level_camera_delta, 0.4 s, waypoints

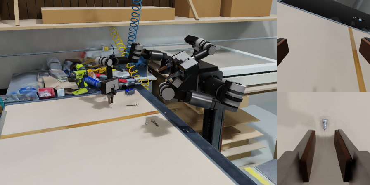R -203 712 1751, 0 100 0, -59 0 -80, 19. L 133 369 1296, -87 36 -33, -44 -30 85, 74. Camera 757, 0 34 94, 100 0 0

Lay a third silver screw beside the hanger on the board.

R506534494500500500499
